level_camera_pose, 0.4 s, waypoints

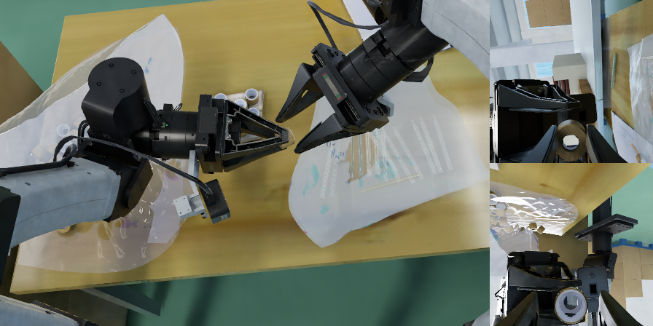R 33 526 256, -71 62 -32, 45 5 -89, 42. L 9 530 245, 100 5 -6, -4 100 8, 20. Camera 700, -5 92 38, 100 5 0
R508631314429562468545505411042 L502633311600505494496600508020

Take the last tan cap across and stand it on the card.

R507632313428563470545508411042 L502632311600504494496600508014
